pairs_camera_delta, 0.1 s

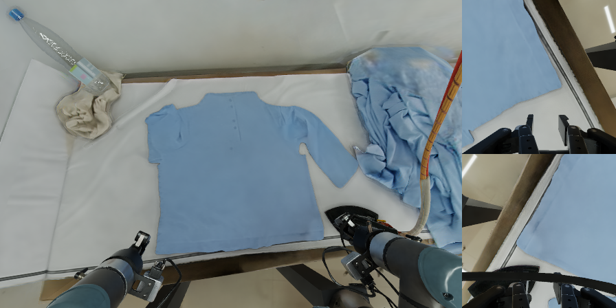R 331 226 587, 2 13 99, -55 -83 12, 38. L -250 264 546, -15 15 98, -41 89 -20, 38. Camera 782, 5 -29 -96

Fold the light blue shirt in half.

R: position x=-9 y=+15 z=+19 rotation rx=-1.8 ry=+0.6 rz=+5.4 grip=+1 | L: position x=+9 y=+14 z=+20 rotation rx=-0.7 ry=-0.5 rz=-5.5 grip=+1
